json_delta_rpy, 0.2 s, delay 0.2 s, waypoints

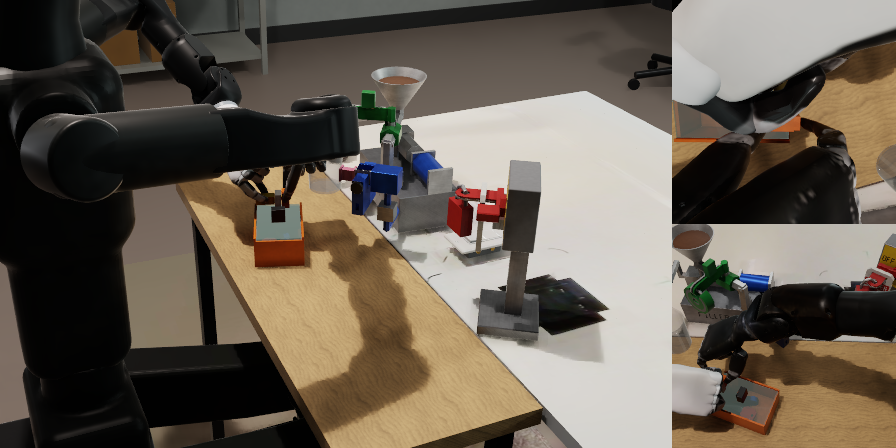R 390 155 75, -24 10 -97, 34 94 1, 29, tips 15 87 170, 14 132 189, 6 91 124, -9 97 116, -31 110 118. L 356 166 72, 49 -18 -85, -34 -94 0, 15, tips -11 100 162, -12 141 168, -3 111 116, 11 112 111, 34 113 109. Camera -107 -1126 768, 37 79 -48, 91 -42 0

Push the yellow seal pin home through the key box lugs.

{"right": {"position": {"x": -3.0, "y": 1.9, "z": 0.8}, "rotation": {"roll": -0.4, "pitch": 0.2, "yaw": 0.5}, "grip": 0.00, "thumb": {"thumb_x": 0.0, "thumb_y": -0.1, "thumb_z": 0.0}}, "left": {"position": {"x": -5.5, "y": 4.4, "z": -0.9}, "rotation": {"roll": 0.3, "pitch": -0.7, "yaw": 0.5}, "grip": 0.00, "thumb": {"thumb_x": -0.2, "thumb_y": -0.7, "thumb_z": 0.2}, "index": {"index_x": 0.0, "index_y": -0.1, "index_z": 0.0}}}
